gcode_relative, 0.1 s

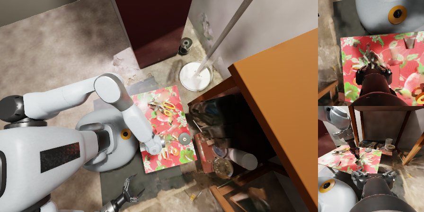R 300 -317 135, 78 23 -59, 29 -96 0, 102. L 452 -132 29, 0 -20 -98, 0 98 -20, 15. Camera 504 40 888, 4 14 -99, 97 -23 0

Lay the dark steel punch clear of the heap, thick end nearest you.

T2 G91 G1 X-0.6 Y-0.2 Z-3.1 A0.0 B0.0 C0.0 S0.0
